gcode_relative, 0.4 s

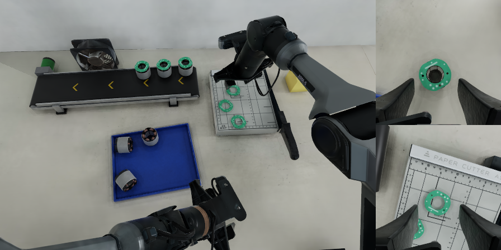R 508 -150 45, 19 6 -98, 29 -96 0, 53. L 150 -76 16, 20 -52 -83, -93 -37 1, 57. Camera 89 9 589, 46 -2 -89, -4 -100 0

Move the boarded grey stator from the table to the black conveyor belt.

T1 G91 G1 X0.0 Y0.0 Z0.0 A0.0 B0.0 C0.0 S52.9
T2 G91 G1 X5.0 Y-11.1 Z-19.0 A0.2 B-0.3 C0.5 S57.8
